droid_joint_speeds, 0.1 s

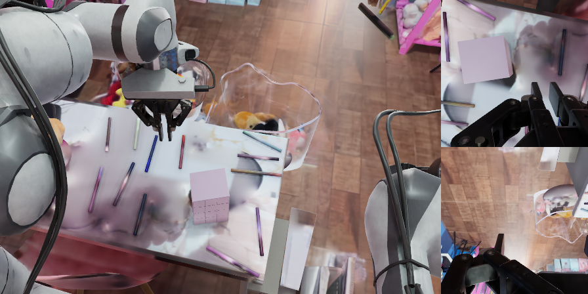R joints -5 -63 -7 -160 -4 127 -10, 348 -313 400, 49 -2 -87, 0 100 -2, 88. L joints -1 -3 -2 -122 -6 104 -15, 454 198 264, -27 -8 -96, -21 98 -2, 16. Camera -89 -66 969, 60 15 -79, 24 -97 0

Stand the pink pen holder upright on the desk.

[0.00, 0.00, 0.00, 0.00, 0.00, 0.00, 0.00, 0.00, -0.01, 0.50, -0.01, 0.39, -0.12, -0.19, -0.07, 0.82]
